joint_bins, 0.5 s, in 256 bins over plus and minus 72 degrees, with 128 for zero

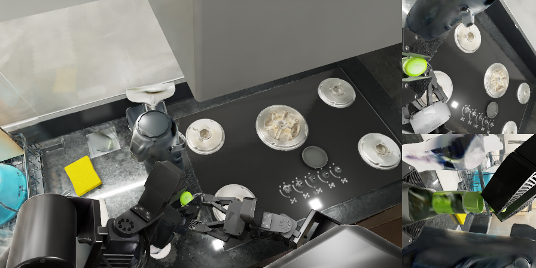R joints 24 -22 23 -118 -1 7 24, 328 22 107, 58 76 -30, 80 -61 0, 44. L joints -38 48 -39 -141 102 72 41, 323 15 233, 35 -55 -76, -84 -54 0, 31. Camera 143 56 861, 44 -17 -88, -37 -93 0

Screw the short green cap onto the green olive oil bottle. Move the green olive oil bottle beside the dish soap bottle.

128 128 128 128 128 128 128 0 129 130 124 128 120 124 123 0
